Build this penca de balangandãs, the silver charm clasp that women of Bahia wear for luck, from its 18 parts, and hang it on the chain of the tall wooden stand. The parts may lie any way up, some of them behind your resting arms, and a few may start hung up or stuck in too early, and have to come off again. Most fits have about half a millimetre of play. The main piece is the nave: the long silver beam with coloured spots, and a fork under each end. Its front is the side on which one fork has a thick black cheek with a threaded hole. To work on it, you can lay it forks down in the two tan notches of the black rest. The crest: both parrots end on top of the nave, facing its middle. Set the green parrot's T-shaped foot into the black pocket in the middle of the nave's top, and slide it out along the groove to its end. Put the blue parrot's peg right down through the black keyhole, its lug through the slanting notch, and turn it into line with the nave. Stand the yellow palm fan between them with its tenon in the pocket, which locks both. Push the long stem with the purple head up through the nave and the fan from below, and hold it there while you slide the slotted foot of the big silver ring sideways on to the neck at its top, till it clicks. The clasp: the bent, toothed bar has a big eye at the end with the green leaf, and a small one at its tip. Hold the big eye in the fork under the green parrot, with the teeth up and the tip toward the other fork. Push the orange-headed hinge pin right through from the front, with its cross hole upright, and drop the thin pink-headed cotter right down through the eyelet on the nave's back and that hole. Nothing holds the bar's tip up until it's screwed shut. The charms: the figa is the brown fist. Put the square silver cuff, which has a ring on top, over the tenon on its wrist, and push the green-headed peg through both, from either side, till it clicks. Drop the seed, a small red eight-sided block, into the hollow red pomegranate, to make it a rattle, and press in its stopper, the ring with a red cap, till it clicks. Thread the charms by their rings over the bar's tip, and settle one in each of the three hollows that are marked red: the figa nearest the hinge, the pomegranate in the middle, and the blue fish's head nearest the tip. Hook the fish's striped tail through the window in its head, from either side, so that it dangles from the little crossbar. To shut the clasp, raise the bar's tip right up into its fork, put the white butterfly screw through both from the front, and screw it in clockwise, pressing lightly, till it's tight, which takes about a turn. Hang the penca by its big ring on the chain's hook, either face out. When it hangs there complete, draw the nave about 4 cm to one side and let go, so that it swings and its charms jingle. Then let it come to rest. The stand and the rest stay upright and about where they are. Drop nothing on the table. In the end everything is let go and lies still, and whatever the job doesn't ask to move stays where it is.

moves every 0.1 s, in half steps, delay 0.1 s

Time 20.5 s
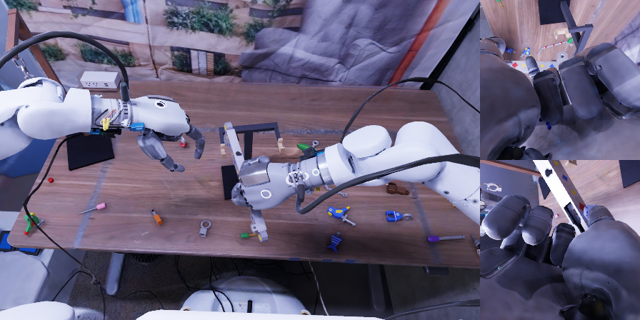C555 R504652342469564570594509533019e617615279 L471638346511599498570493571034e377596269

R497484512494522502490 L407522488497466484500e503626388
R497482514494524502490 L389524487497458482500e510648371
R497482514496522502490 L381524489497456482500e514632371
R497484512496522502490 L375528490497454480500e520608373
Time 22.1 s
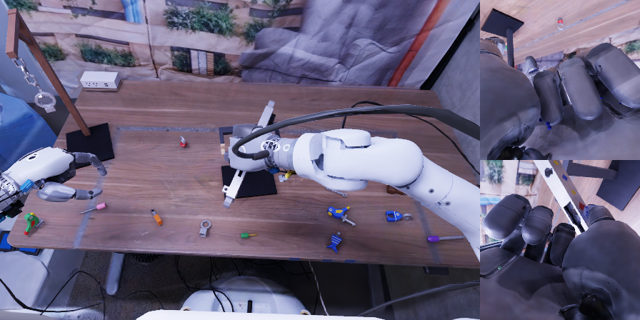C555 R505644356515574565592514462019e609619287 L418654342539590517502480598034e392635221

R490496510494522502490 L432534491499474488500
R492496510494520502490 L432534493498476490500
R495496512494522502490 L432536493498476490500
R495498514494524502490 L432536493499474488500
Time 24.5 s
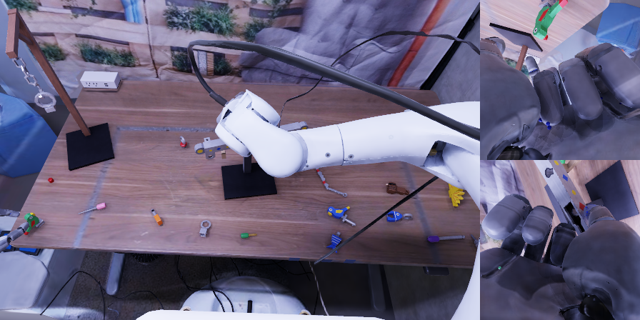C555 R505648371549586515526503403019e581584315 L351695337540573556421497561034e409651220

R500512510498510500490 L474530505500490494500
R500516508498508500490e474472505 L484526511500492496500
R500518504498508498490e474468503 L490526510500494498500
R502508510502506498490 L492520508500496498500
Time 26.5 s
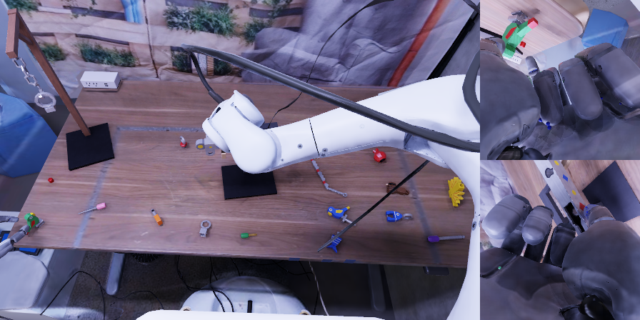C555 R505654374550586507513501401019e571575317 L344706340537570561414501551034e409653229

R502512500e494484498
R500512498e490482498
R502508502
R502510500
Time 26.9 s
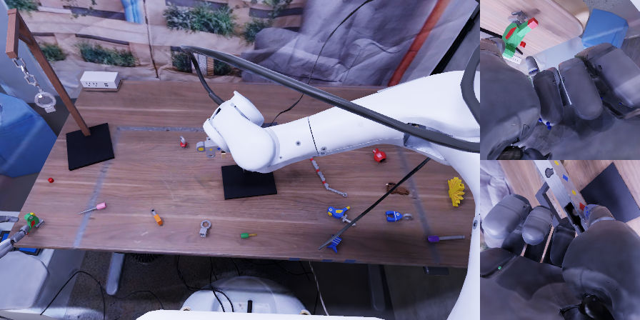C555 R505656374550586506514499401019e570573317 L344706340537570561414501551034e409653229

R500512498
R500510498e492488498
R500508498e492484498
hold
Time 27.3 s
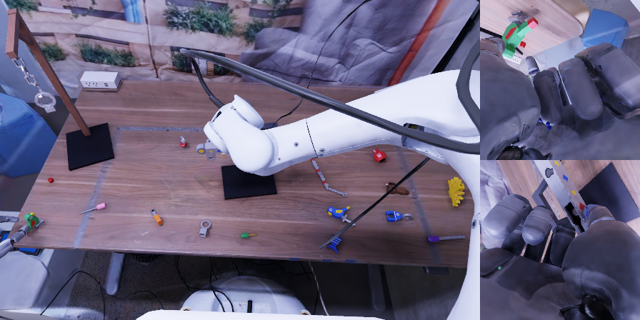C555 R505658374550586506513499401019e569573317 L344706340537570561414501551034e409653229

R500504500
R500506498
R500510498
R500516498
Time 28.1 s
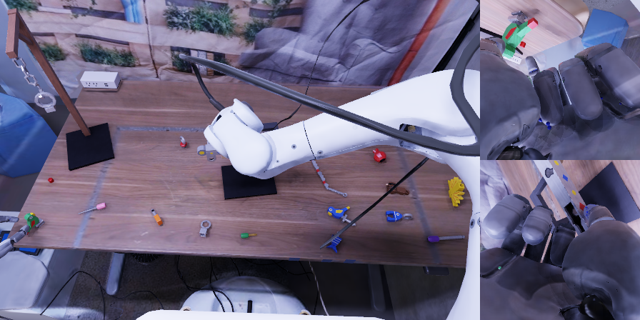C555 R505660374551586506514499401019e568572317 L344706340537570561414501551034e409653229

Re498492498
hold
hold
hold
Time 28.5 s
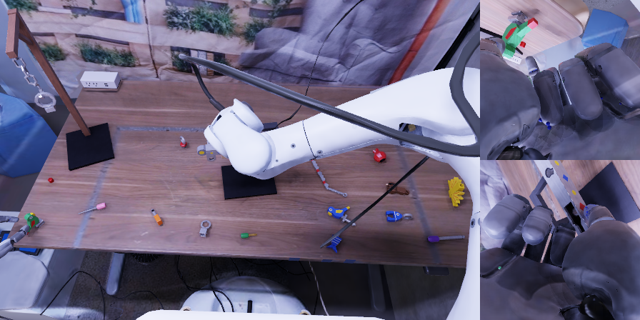C555 R505660374550586506514499401018e567572317 L344706340537570561414501551034e409653229

R500502498500500500514
hold
hold
R500500498500500500493
R500500498500500500491
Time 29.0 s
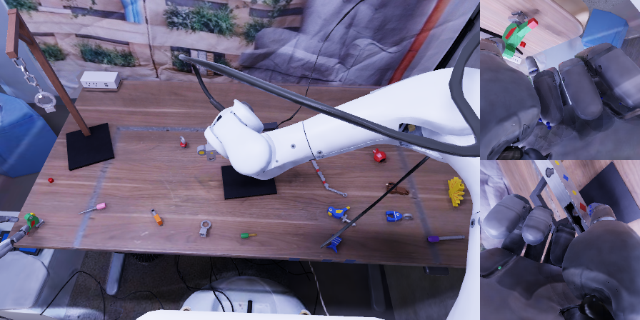C555 R506660374551586506514499401026e567572317 L344706340537570561414501551034e409653229

hold
hold
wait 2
R502498500500500500509
R504496500500500500509
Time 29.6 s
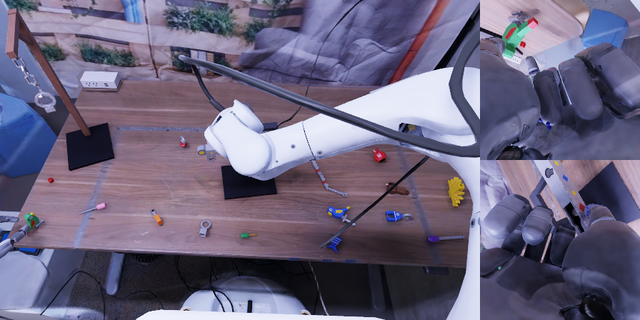C555 R506660374551586506514499401021e567571317 L344706340537570561414501551034e409653229

R506494500500500500513
R506494500500500500510
R502496500498500500505
hold
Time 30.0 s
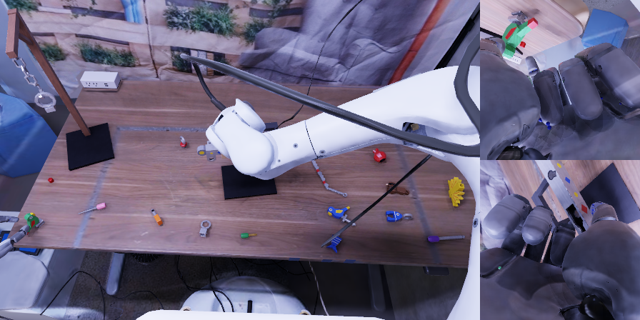C555 R506659374551586506514499401034e568571316 L344706340537570561414501551034e409653229

hold
hold
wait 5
L506510510500500500495
L513520517500500500495
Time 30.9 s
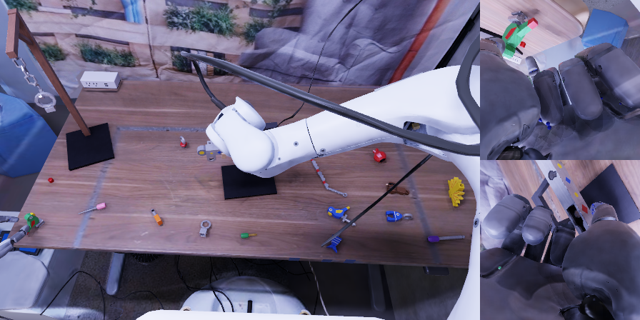C555 R506659374550586506514499401034e568571316 L344706340537570561414501551034e409654229

L517522521
L515514515
L511510514
L507510512
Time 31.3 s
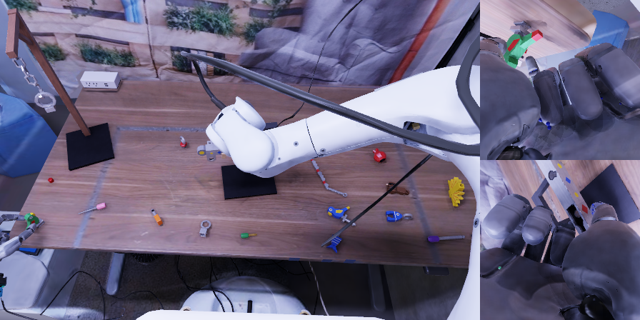C555 R506659374550586506514499401034e568571316 L347710343537571561414501551031e409655232

L507510512
L507508512
L504502510500502500491
L502498508500502500491
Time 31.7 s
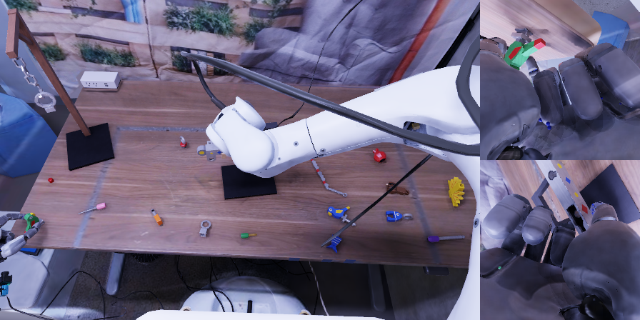C555 R506659374550586506514499401034e568571316 L348712345537570561414502551029e409655234

L500496506500500502491
L502496506500500502495
L504496504502500500493
L502500502500500500495
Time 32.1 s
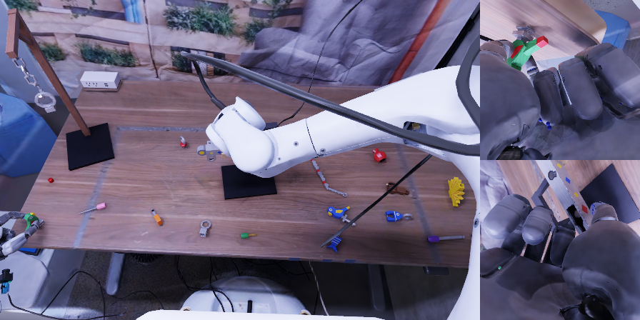C555 R506659374550586506514499401034e568571316 L348712346537571561414501551015e409655234

L500500502500500500488
L500500502500500500490
L502500500500500500491
L502500500500500500491
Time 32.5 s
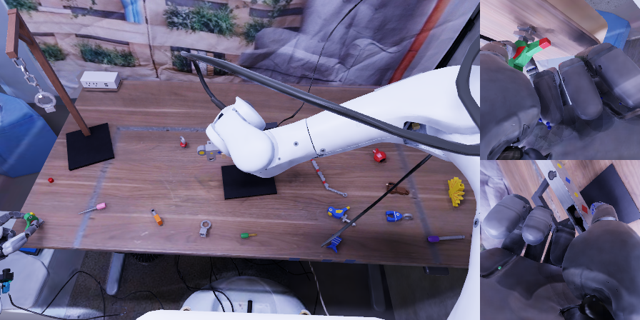C555 R506659374550586506514499401034e568571316 L348712346537570561414501551011e410655234

L502500500500500500491
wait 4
R492486498 L500484500
R484472497 L500466500
R478448497502500506500 L504436498504502498491
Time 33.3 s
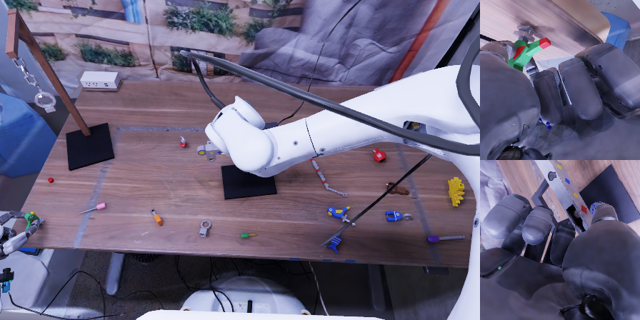C555 R506658374551586505513498401034e569570316 L349710347537571560414501551011e410655232

R476434497500502510500 L512416497506502498491
R500446496499504516500 L532426495510506496491
R520464495499504522500e565490483 L552444494514508491491
R536480492497506524500e583504478 L562462491513508487491
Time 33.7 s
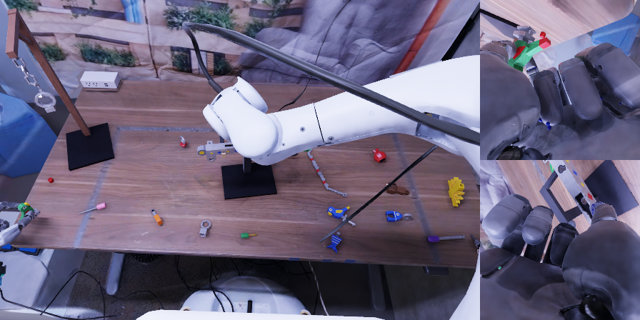C555 R504648373543590504512499401034e572567315 L354696347541566563416501554011e413655226

R522486493499502516500 L540476494510506492491
R520486493497502516500 L542476496510506494491
R526488489495502520500 L552468496512508491491
R536484492495506524500 L568462495511512487491
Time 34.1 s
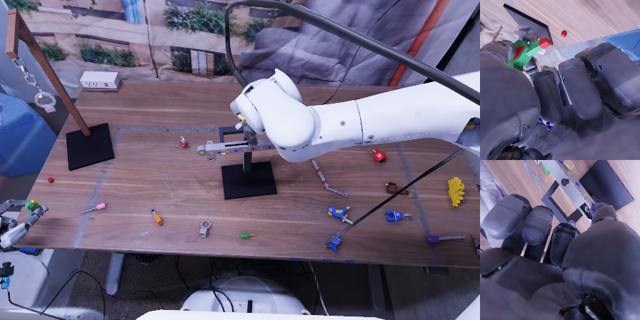C555 R510645372531595501509498400034e585568311 L363690346548558566418502558011e417656222

R524490493497504516500 L546476496508508492491
R522492493497504518500 L546476498508508494491
R526492491497502522500 L556470499510510492491
R536490492497506524500 L568464499510512490491
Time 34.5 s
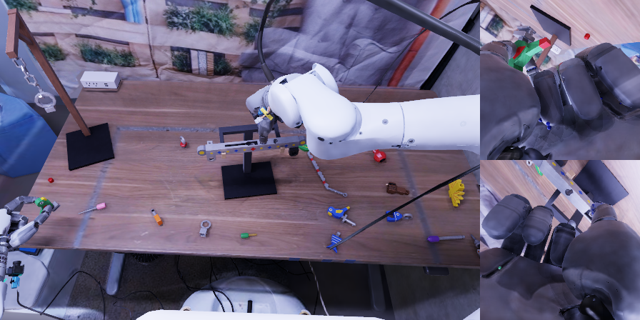C555 R514643371520598498507497400034e596572306 L372685345554552566422504562011e421657219

R522494493497504516500 L546476498506508492491e507496482
R522496493497504516500 L546478500504508494491e505494482
R526496491497504522500 L556472501506510494491
R538496492497506524500 L570464503508514492491
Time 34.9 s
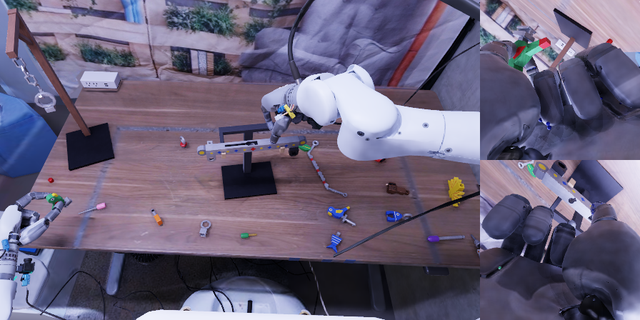C555 R521642370504600495504495400034e608578297 L384679345562545564427505568011e423656215

R526496493499502516500 L548478500504510494491
R524498493497502516500 L548478502502510494491
R526500491497504522500 L556474503504510494491
R538502494497508524500 L570468505504514494491
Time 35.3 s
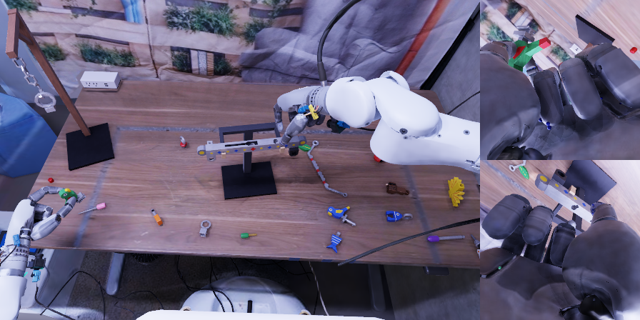C555 R526641368490599493502493400034e617582288 L394674346569540560432506573011e425656213

R526502495497504516500 L548478502502510496491
R526504495497504516500 L548478504502508498491
R530504495497504520500 L558474505502510496491
R542508496497508522500 L572470509502514496491
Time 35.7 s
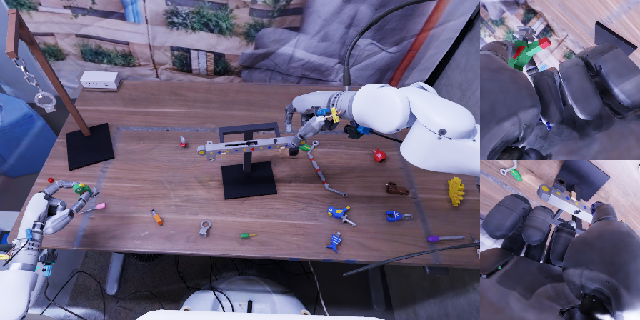C555 R531642367476597491501491400034e622585277 L405669347574538556438506578011e427656211

R530506499497506516500 L548478506500510498491
R530508497497504516500 L548480506500510500491
R530508497497504520500 L558476507500512500491
R542512496495508522500 L573472511500514500491
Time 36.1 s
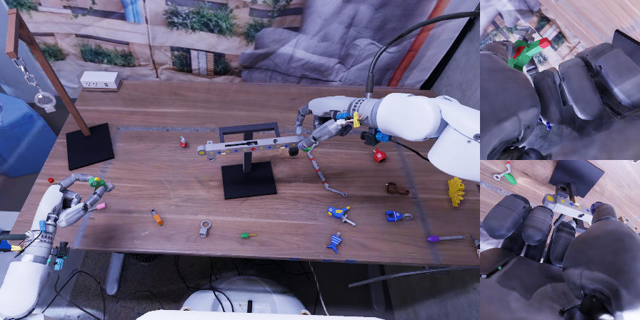C555 R537643366463592490499489401034e626586268 L416664348578537550444507582011e428655210

R530512497497506516500 L550480508500510502491e490494494
R526516501491504512500 L550480508498510502491e486494495
R512510501492500508500 L532488505498506502491
R510508504 L518492501
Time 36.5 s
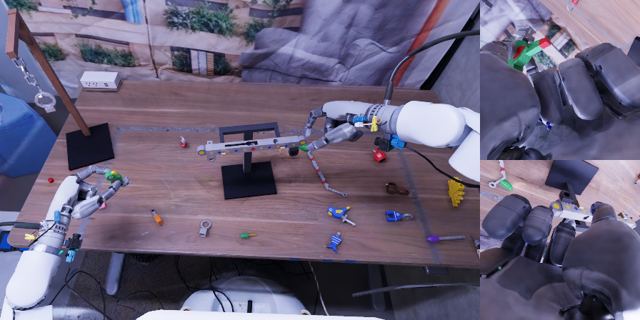C555 R542644366453587488498485401034e627587262 L426660350581538545449507586011e427655210

hold
R500504498
hold
hold
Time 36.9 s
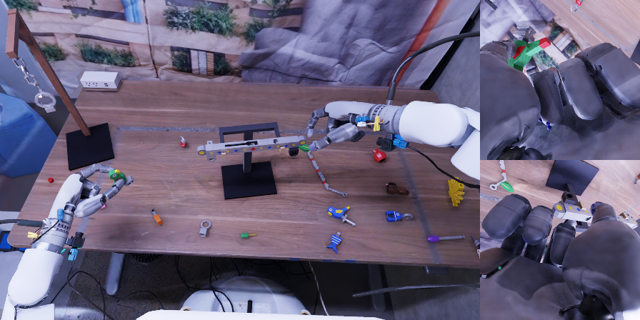C555 R543645366452587487498484401034e628587262 L428660350581538544450507586011e427655209

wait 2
Re500518500
Re500538498
Re498554496
R496500498e496570494
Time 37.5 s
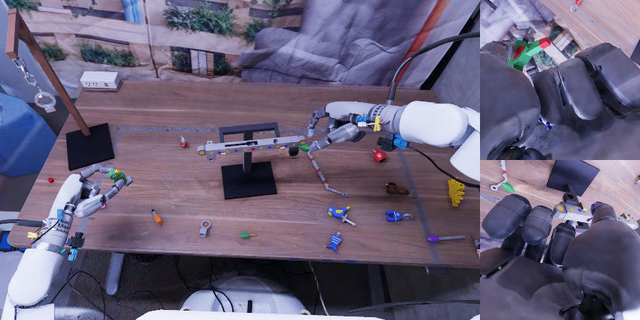C555 R543645366452587487498484401034e627590262 L428660350581538544450507586011e427655209

Re492590494
R504504496e488608493
R508502496e482626491
R512500495498506504500e477640489
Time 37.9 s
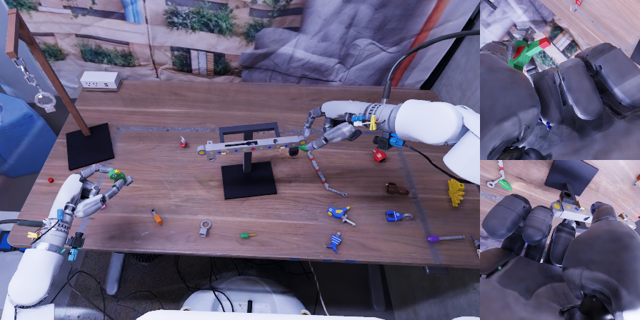C555 R541645367454588486500485401034e627597264 L428660350581538544450507586011e427655209

R518500497498508504500e469650487
R526500497496510506500e463654486
R532500497496512506500e455654484
R538500498496512506500e459632482
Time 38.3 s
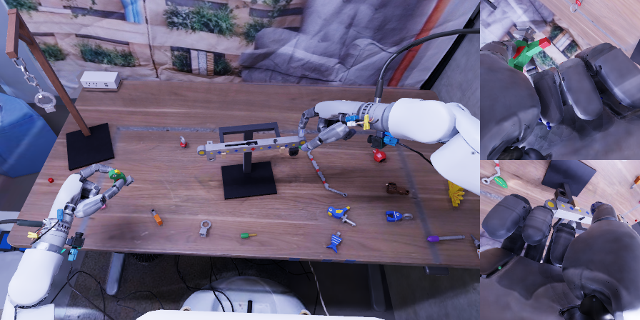C555 R538645366456588486503486401034e624610265 L428660350581538544450507586011e427655209

R538500498496514508500
R534502498496512508500
R530506497496508502500e495522482
R526506495496506502500e495520484
